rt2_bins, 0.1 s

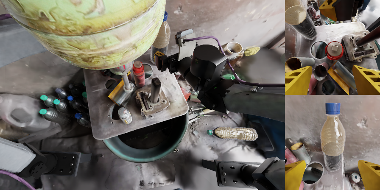R 411 -80 170, 88 42 -23, 43 -90 0, 92. L 350 82 164, 13 -62 -78, -98 -21 1, 71. Camera 71 -5 542, 38 5 -92, 5 -100 -4

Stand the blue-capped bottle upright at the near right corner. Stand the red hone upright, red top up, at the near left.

0 128 128 129 128 127 128 1 128 128 128 128 128 128 63
